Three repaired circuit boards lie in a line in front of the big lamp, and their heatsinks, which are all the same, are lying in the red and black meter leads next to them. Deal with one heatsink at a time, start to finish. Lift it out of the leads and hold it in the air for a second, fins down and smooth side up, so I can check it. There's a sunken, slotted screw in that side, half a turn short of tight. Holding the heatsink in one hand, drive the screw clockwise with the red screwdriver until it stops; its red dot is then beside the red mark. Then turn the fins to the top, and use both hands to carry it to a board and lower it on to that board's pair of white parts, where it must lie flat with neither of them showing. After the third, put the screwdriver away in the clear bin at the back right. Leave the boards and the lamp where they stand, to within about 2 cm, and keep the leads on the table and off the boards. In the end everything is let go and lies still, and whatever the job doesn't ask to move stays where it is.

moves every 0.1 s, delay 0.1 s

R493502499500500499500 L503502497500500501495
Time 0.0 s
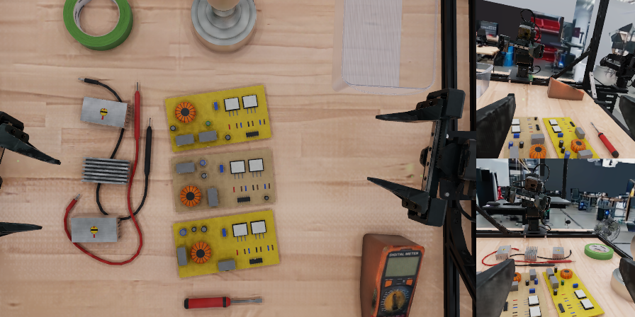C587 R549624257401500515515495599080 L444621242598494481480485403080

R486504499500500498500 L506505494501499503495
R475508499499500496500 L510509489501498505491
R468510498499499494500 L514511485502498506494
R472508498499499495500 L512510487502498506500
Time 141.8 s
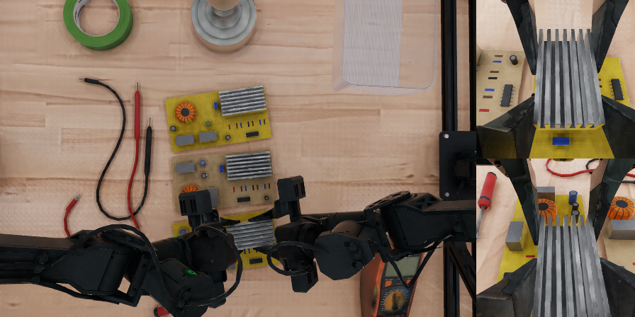C587 R512665222418556489487501599044 L506666221572568509512500401044

R500508500 L501509500
R499507500 L500509500
R500506500 L500507500
R500505500 L501505500
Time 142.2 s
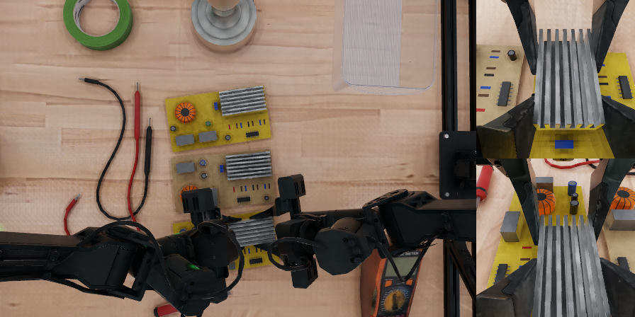C587 R512668222418556489487501599044 L506669221572568509512500401044

R499503499 L500504501
R499503500 L500504501
R499503500 L500504500
R499503500 L500504499
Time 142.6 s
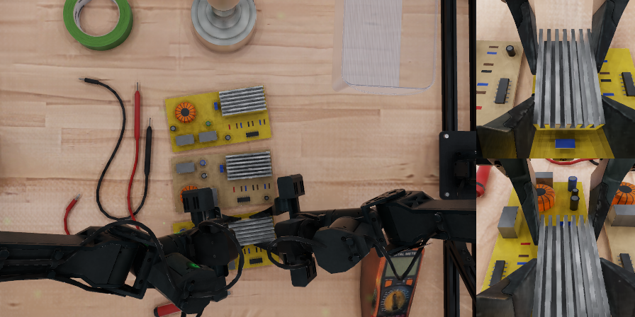C587 R512670222418556489487501599044 L506671221572568509512500401044

R499501499 L500503500
hold
hold
hold
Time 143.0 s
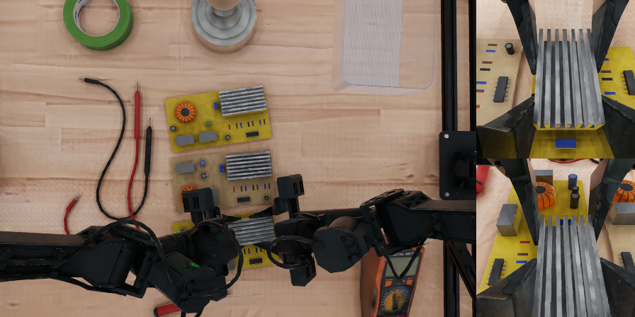C587 R512670222418556489487501599044 L506671221573568509512500401044

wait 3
R500500500500499501515 L501500500500500500515
R500500500500499501515 L500501500500500500515
R500499499500500500513 L500500500500501500513
hold
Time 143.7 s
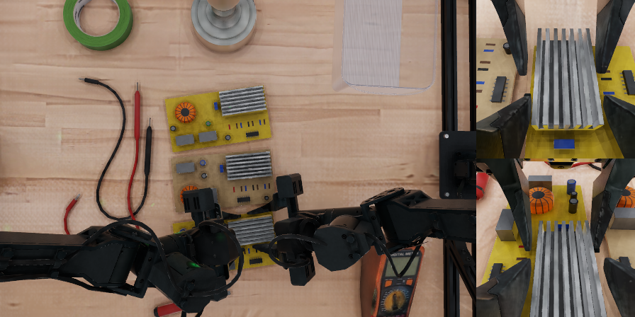C587 R511669222417555488487501599057 L506671221573568508511500401057

R501497499 L499496500
R501493501 L498491499
R502488500 L494483501
R504485500 L491477502
